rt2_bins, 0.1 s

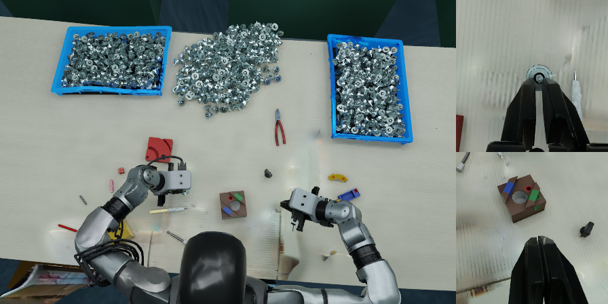R 238 -150 150, 20 74 -64, 97 -26 0, 0. L 279 134 57, 5 -50 -86, -100 -9 -1, 6. Camera 42 -8 1158, 31 1 -95, 7 -100 1

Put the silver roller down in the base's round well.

0 128 128 128 128 128 128 255 127 118 129 128 129 120 255
